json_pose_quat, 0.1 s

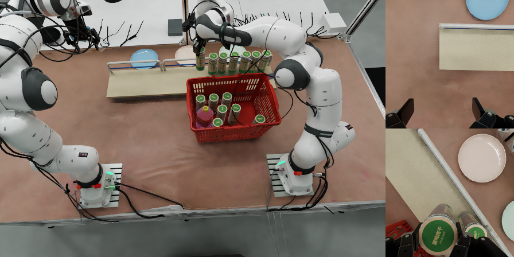R 609 -67 286, 7 8 -99, 80 -60 0, 54. L 549 496 398, -9 0 -100, 1 -100 0, 89. Camera -293 11 1165, 44 -1 -90, -6 -100 -2
{"right": {"position": [0.609, -0.067, 0.286], "rotation": [0.023, -0.893, -0.447, -0.049], "gripper": 0.054}, "left": {"position": [0.549, 0.496, 0.398], "rotation": [0.001, -0.999, -0.007, 0.047], "gripper": 0.089}}

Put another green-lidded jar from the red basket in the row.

{"right": {"position": [0.623, -0.064, 0.263], "rotation": [0.032, -0.856, -0.514, -0.050], "gripper": 0.013}}
